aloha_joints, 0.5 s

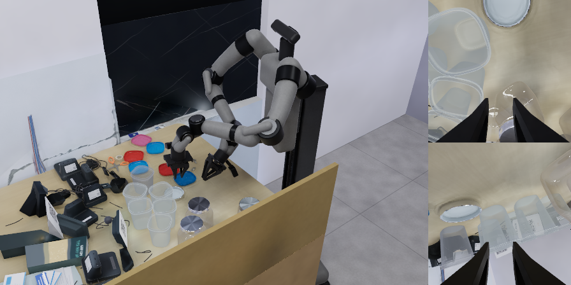R joints -45 20 -101 -104 -93 35 -65, 371 94 116, 71 16 -69, 8 95 30, 23. L joints -47 36 -54 -102 -28 51 -80, 495 127 182, 4 0 -100, -100 -4 -4, 23. Camera 846 1494 1302, -29 -77 -56, -94 35 0
[-0.818, 0.630, -0.950, -1.773, -0.485, 0.898, -1.399, 0.26, -0.785, 0.342, -1.756, -1.815, -1.626, 0.608, -1.138, 0.26]

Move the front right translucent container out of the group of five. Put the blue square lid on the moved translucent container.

[-0.813, 0.328, -0.966, -1.544, -0.513, 1.243, -1.311, 0.26, -0.681, 0.531, -1.499, -1.999, -1.205, 0.782, -1.257, 0.27]
